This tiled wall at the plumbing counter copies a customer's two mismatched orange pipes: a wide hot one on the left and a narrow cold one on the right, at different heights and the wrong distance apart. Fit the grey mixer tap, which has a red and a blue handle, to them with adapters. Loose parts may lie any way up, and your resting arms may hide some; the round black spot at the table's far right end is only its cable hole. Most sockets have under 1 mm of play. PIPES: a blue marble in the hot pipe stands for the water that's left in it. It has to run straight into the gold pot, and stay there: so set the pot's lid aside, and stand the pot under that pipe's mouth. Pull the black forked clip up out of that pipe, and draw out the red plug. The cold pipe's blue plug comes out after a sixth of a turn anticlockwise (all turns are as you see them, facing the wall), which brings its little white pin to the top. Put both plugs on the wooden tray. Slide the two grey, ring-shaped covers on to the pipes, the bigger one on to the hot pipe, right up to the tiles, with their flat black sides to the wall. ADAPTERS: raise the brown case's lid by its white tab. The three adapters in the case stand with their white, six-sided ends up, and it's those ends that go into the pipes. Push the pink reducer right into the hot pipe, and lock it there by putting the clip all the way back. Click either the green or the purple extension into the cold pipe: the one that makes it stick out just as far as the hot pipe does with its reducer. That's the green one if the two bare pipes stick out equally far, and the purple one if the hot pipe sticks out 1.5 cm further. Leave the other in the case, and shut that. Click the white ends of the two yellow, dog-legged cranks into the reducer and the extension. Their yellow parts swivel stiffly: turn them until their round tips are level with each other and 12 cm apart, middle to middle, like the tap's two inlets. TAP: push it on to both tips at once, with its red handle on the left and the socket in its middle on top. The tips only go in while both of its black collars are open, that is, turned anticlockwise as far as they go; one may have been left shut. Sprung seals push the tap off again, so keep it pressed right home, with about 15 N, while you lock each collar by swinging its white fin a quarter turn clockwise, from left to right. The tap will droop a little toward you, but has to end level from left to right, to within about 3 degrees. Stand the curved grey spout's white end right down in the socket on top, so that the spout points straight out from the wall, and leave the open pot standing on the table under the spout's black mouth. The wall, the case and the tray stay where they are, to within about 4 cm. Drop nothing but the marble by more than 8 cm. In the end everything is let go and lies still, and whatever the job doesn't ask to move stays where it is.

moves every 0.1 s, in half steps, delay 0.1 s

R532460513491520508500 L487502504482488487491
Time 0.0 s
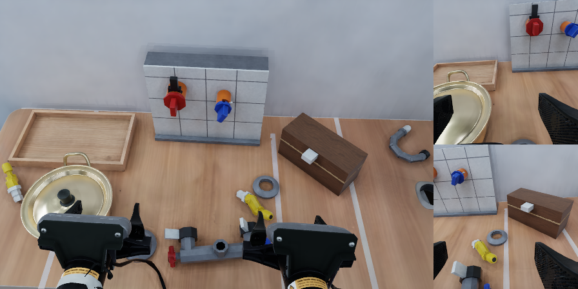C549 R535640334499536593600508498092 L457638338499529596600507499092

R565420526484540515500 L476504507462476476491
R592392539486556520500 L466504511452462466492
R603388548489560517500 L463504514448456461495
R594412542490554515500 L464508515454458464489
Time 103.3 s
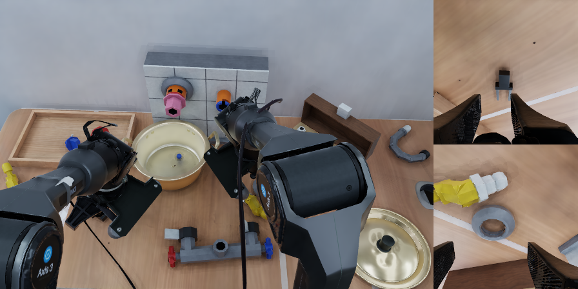C549 R525662374532593519449500586077 L444660351470592525444505417033

L494508491
L496508490
L496508490
L499508490
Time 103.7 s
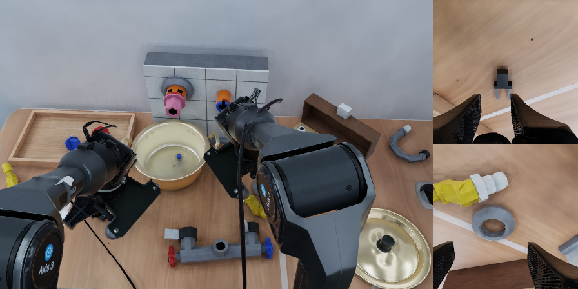C549 R525662374532593519449500586077 L444660351470592525444504418033

L499506493
L499504496
hold
hold
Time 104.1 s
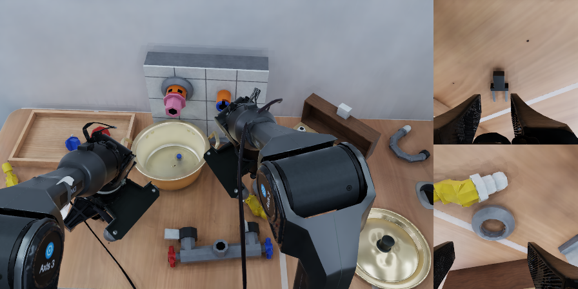C549 R525662374532593519449500586077 L443661350470592523443503418033

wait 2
R501526501497498500500
R504550501
R501544501
R504542501
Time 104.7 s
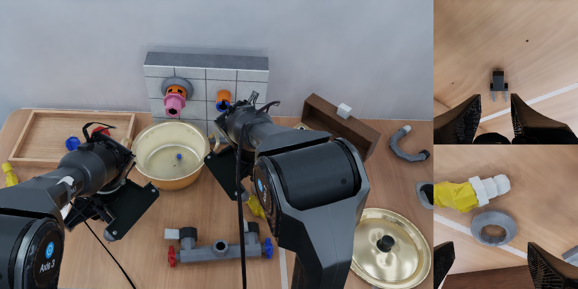C549 R525667374533593518448502585077 L443661350470592523444502418033

R507538501
R506530500
R504518499
R503510497500502500460
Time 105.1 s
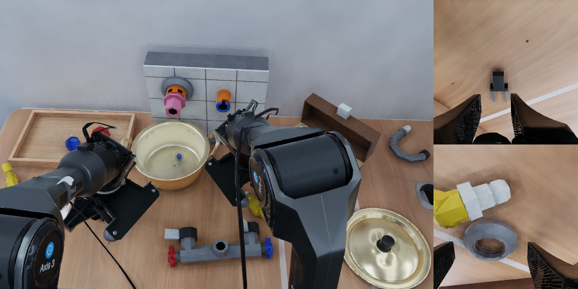C549 R525670375533593518447502585077 L444661350470593523444503417033

R503508497500502500460
R501506496500502500460
R501506496500502503460
R501506496500502503460
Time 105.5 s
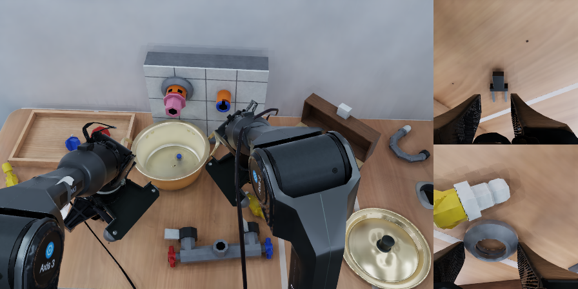C549 R525671375534592518448502585056 L444661350470593523444503417033

R501506496499502501460
R501506496
R501506496
R501506496
R501506496
R501488496
R501470496
R501454496
R500440500
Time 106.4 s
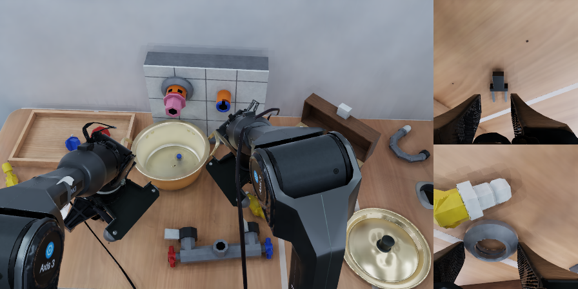C549 R526670374533593517448503586056 L443661350470593523444503417033

R499448504
R499462504
R499476504
R497480506
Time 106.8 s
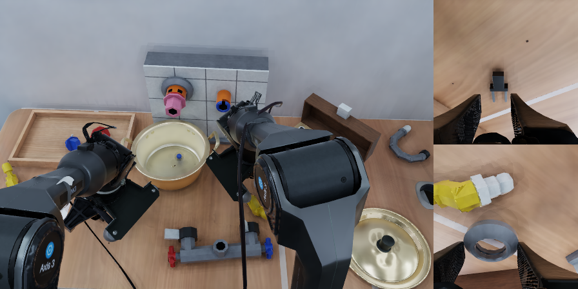C549 R526666374533593516448503586056 L443661350470593523444503417033

R499480507
R499480507
R499482504
R500488503
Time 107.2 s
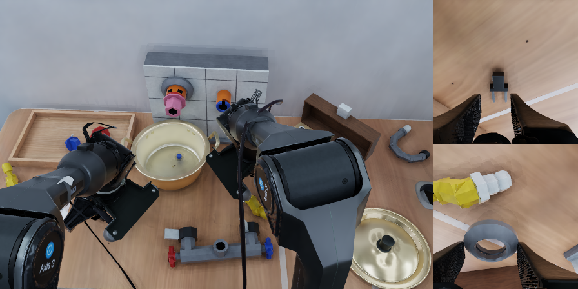C549 R526664374533593517449502586056 L443661350470593523444503417033

R499496501
hold
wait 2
R479462507522502520490
R460424514542506540490
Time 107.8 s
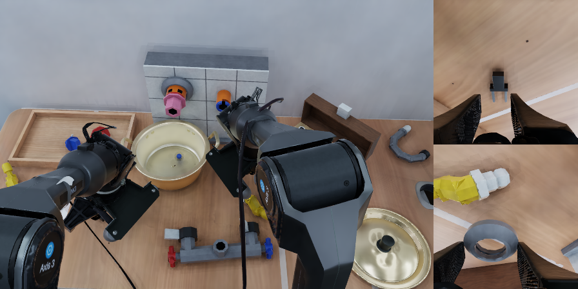C549 R525661374532593519449500586056 L443661350470593523444503417033

R446400519556510557490
R440398522559512563490
R432414522555516567490
R428428523550520568490
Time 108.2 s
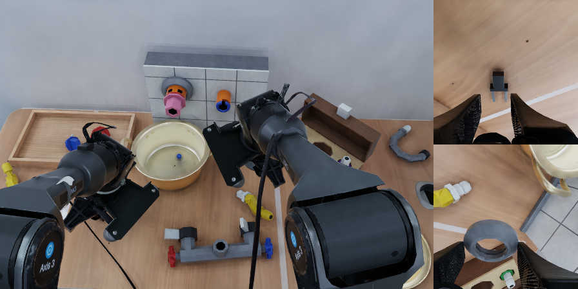C549 R517642377503588547463457582056 L444661350470593523444503417033

R426452525542528571490
R429468525535536572490
R447476526529544572490
R462476526526548572490
